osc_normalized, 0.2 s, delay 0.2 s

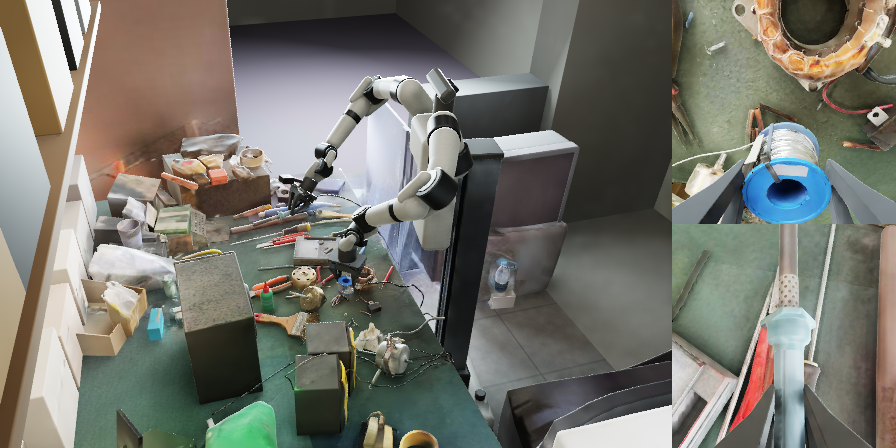R 440 -177 98, 55 37 -75, 42 -90 -13, 16. L 288 197 79, 0 1 -100, -85 52 0, 48. Camera 461 1584 1244, -8 -82 -56, -99 10 0

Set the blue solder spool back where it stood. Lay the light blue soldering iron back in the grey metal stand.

[0.116, -0.028, -0.013, 0.013, 0.029, -0.124, 1.00, -0.007, 0.023, -0.002, 0.004, 0.002, 0.124, 0.90]
